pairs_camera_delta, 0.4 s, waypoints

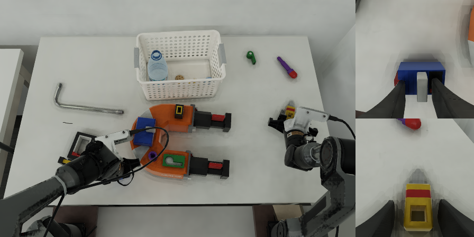R 363 -7 919, 23 -51 83, 96 26 -10, 43. L -173 158 811, -5 31 95, 96 -25 13, 27. Camera 856, 1 -39 -92

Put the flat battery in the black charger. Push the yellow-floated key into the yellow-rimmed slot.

R: position x=+2 y=-1 z=+1 rotation rx=-0.1 ry=+0.3 rz=+0.5 grip=+1 | L: position x=+1 y=-3 z=+1 rotation rx=+0.8 ry=+0.8 rz=-0.1 grip=+1
